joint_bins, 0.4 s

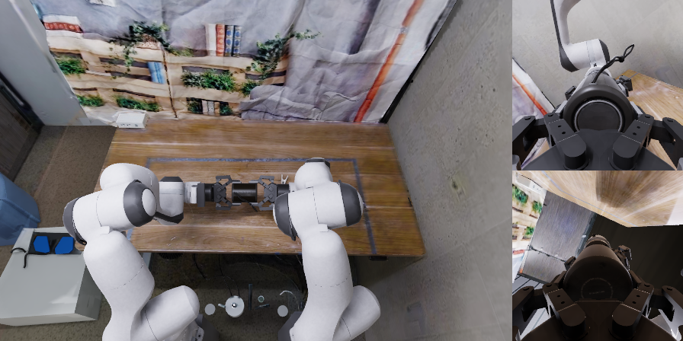R joints 27 34 -30 -128 98 76 -45, 489 -13 166, 1 100 0, -92 1 -39, 77. L joints 29 32 -25 -127 -78 99 147, 489 34 167, 0 -100 0, -80 1 -60, 77. Camera -101 -15 1239, 55 -2 -84, -1 -100 1

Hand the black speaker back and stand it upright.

122 129 126 129 121 123 127 255 129 128 127 128 128 129 128 109
